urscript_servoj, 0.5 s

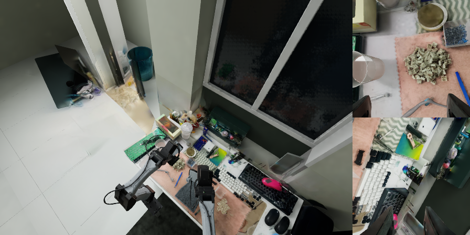R joints 45 90 93 -54 18 -84, 325 24 279, 64 20 -74, 60 47 65, 31. L joints 5 65 67 -61 -8 10, 275 277 230, 51 18 -84, 1 -98 -21, 69. Camera -39 -81 1301, 41 42 -81, 71 -70 0
servoj([0.7930, 1.5775, 1.6243, -0.9446, 0.3228, -1.4633]) # right
rq_move(175) # right
servoj([0.0883, 1.1361, 1.1771, -1.0602, -0.1369, 0.1772]) # left
rq_move(75) # left

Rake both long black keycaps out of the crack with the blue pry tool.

servoj([0.9340, 1.6615, 1.5893, -0.8590, 0.3827, -1.6560]) # right
rq_move(190) # right
servoj([0.4003, 1.2642, 1.4858, -1.3308, 0.1088, 0.2682]) # left
rq_move(91) # left
